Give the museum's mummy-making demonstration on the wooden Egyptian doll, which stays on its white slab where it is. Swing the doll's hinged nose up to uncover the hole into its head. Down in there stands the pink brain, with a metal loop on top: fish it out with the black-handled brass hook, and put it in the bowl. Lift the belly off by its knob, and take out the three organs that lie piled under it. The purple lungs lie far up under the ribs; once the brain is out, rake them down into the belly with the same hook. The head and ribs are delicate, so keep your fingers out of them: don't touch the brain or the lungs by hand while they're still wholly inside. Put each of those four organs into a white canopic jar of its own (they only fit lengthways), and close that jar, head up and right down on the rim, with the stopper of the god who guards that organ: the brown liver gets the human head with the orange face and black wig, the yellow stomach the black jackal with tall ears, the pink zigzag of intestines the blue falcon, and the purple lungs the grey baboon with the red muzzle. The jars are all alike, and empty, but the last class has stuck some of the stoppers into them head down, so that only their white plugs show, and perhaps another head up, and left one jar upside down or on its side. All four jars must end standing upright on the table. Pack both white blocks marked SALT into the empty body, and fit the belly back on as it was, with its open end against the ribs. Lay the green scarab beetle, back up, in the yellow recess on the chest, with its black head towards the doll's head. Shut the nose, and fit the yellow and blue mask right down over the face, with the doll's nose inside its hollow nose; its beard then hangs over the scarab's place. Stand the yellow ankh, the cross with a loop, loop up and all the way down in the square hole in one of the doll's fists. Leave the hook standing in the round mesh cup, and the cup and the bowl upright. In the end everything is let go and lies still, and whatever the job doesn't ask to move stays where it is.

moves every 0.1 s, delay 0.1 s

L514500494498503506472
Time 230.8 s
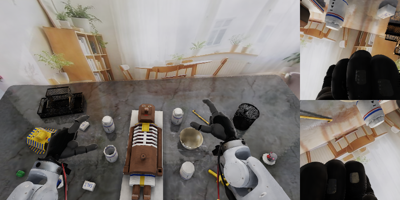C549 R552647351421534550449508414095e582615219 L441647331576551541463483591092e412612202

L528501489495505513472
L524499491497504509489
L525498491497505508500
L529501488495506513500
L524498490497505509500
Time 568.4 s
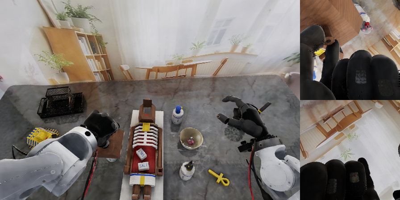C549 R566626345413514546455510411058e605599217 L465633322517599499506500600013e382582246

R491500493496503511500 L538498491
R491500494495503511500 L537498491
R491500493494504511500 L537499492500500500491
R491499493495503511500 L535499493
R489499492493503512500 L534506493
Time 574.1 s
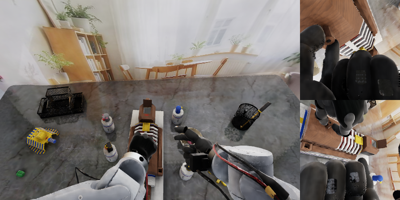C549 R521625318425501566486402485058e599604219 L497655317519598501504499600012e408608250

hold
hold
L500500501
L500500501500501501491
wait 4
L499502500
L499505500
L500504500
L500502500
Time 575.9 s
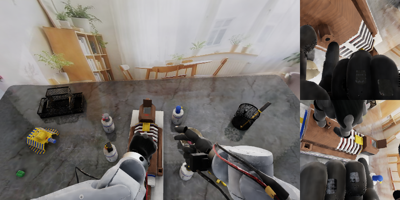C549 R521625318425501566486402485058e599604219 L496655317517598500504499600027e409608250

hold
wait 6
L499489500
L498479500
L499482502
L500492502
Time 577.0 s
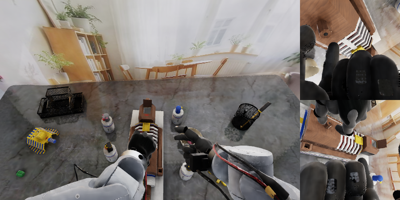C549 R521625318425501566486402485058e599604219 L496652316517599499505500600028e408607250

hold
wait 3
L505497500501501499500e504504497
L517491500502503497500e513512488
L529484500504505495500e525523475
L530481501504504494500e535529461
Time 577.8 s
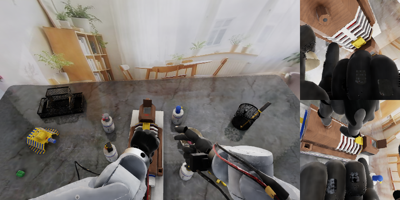C549 R521625318425501566486402485058e599604219 L500647318519598503508496600028e411610247

L519486502502501495500e542529449
L502497503500498497500e545524441
L484511500496495500500e544516438
L473524494493494503500e540507442
L471528490492494504500e532501454
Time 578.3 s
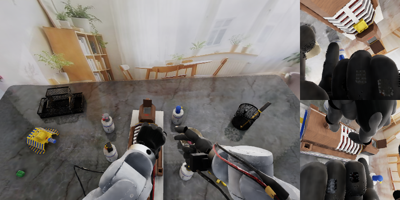C549 R521625318425501566486402485058e599604219 L504643320522597507510491599028e430621225

L479522490493496502500e521499470
L491511494496498500500e509499487
L498503498
hold
hold
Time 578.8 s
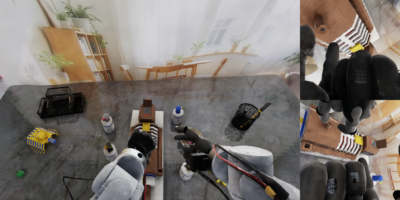C549 R521625318425501566486402485058e599604219 L496650317518598500505499600028e438621213

hold
L494489499500500501509
L487477498501501501509
L476478499501502501505
L467486498
L464491498501501502500
L464495498
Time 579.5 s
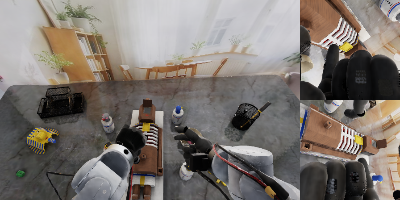C549 R521625318425501566486402485058e599604219 L486643316516599500507499600036e433620211

L463499498500502502500
L461500497
L474499499
L474500498501501502500
L469500497
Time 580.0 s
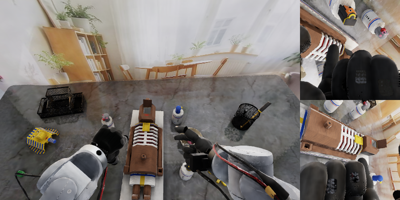C549 R521625318425501566486402485058e599604219 L470642315514599500510499600036e422617206

L461501497500502502500
L474500498
L473500499
L469500498501501501500
L460501498501501503500
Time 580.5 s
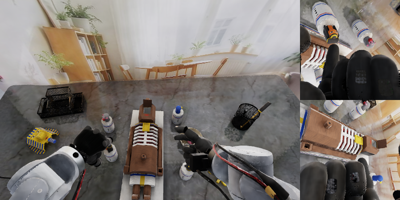C549 R521625318425501566486402485058e599604219 L458642313513599499513499599036e414613202

L474501497
L474501498500501502500
L469501497
L459501497499501502500
L473502497
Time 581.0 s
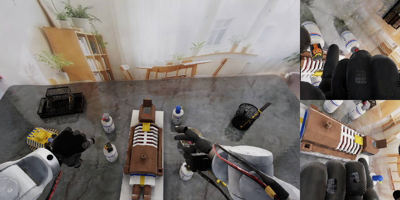C549 R521625318425501566486402485058e599604219 L442641312511599501515498599036e406607198

L473502498500501502500
L469501497
L459502497500501502500
L473502498
L473502498499501502500
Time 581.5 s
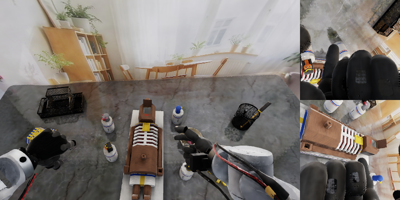C549 R521625318425501566486402485058e599604219 L427641311509600500518498598036e401602195

L469501497
L459501497500501502500
L473502498
L473503498500500502500
L468503497500502501500
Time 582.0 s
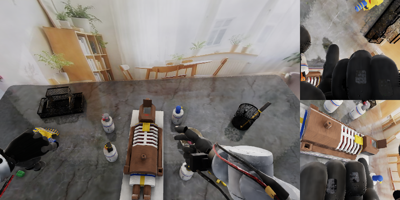C549 R521625318425501566486402485058e599604219 L412641310506600500521499598036e396597193

L460504496499501502500
L473504498
L477511498500500501500
L474517498500502501500
L467522496499501502500
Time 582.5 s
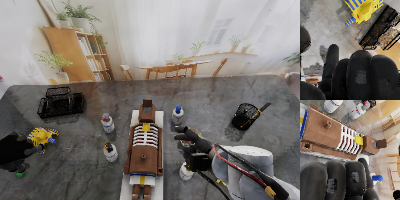C549 R521625318425501566486402485058e599604219 L400643309504600501523498597036e394594193

L470524497500501502500
L473528497500501501500
L476528497499502501500
L483520498
L486516499
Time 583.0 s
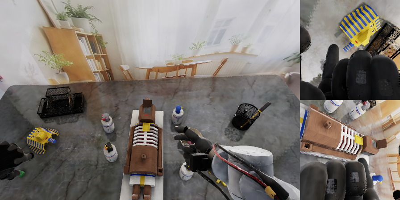C549 R521625318425501566486402485058e599604219 L385656307501600500526499596036e390592197

L487515500
L487514499500501501500
L489512499
L492510499
L493508500
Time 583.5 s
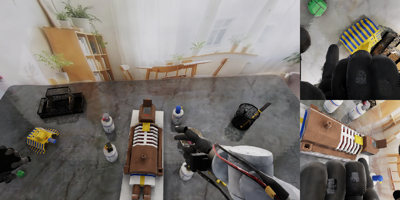C549 R521625318425501566486402485058e599604219 L380662307500600501528499596036e388591200

L494506500
L494506500
L495506500
L495506500500501501500
L496504500
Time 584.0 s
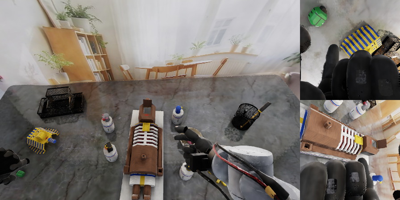C549 R521625318425501566486402485058e599604219 L377665307500600500528500596036e387591201

L498502500
hold
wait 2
L499508500
L498514500500499500500
L499515499
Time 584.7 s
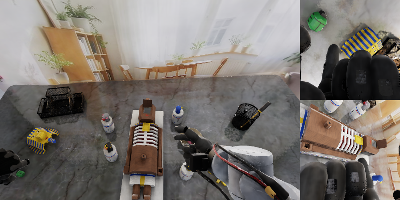C549 R521625318425501566486402485058e599604219 L376667307499600501528500596036e387592203

L500511500500498499490
L500509500500499499490
L500509500
L500507500
L500507500
